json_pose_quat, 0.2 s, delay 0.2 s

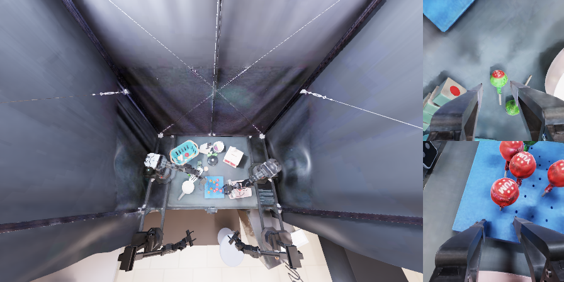R -169 -96 30, -17 78 -60, 98 22 1, 31. L -40 156 50, 2 2 -100, -78 62 0, 34. Camera -252 44 1246, 44 -3 -90, 0 -100 3
{"right": {"position": [-0.169, -0.096, 0.030], "rotation": [0.345, -0.557, -0.700, -0.284], "gripper": 0.031}, "left": {"position": [-0.040, 0.156, 0.050], "rotation": [0.011, -0.433, 0.901, 0.004], "gripper": 0.034}}

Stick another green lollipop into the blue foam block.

{"left": {"position": [-0.038, 0.164, 0.026], "rotation": [0.019, -0.434, 0.901, 0.013], "gripper": 0.033}}
